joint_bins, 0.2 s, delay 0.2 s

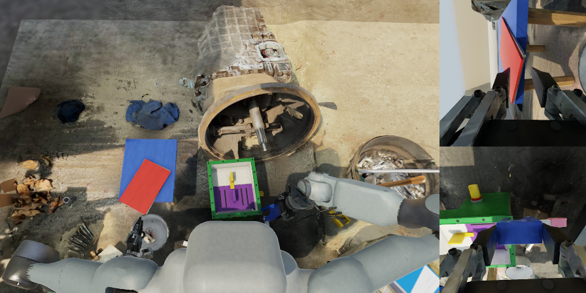R joints 33 25 -105 119 -149 26 33, 281 -185 259, -5 30 -95, -99 -12 2, 52. L joints 40 -21 94 -99 -6 25 -87, 241 337 228, 96 -13 -26, -26 -3 -96, 27. Camera 7 17 1583, 38 1 -93, 2 -100 -1

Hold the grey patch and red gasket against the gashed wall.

128 128 128 128 128 128 128 29 148 125 103 140 139 124 128 70
